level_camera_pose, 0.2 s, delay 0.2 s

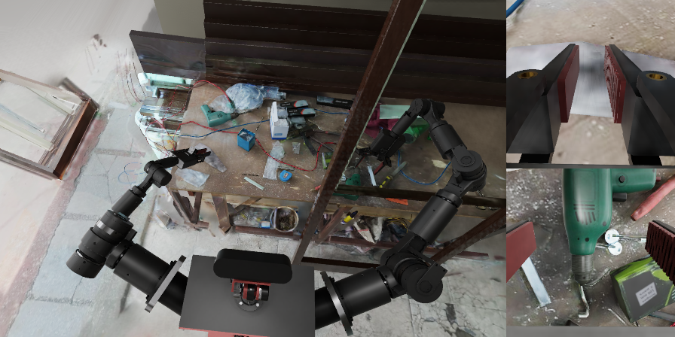R 532 1106 614, -23 95 -21, -93 -15 32, 84. L -218 1228 775, 50 62 60, 77 0 -63, 20. Camera 1255, 2 87 49, 100 -2 0
R633777403477595479407485532084 L445807444550562560577500437020

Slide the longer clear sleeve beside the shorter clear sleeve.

R633777403477595479407485532085 L432808438548563561579500438018
